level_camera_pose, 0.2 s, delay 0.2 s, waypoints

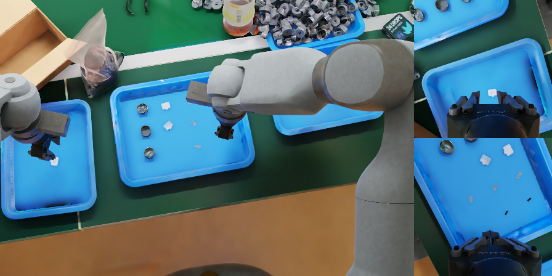R 48 1197 370, 0 100 2, 26 -2 97, 3. L -358 1179 320, 0 100 -2, -18 -2 -98, 34. Camera 1250, 0 96 28, 100 0 0
R512799343500600502526498597003 L410795330500600498482498402034

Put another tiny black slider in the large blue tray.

R508809340500600501525499597000 L403802328500600498491498400034
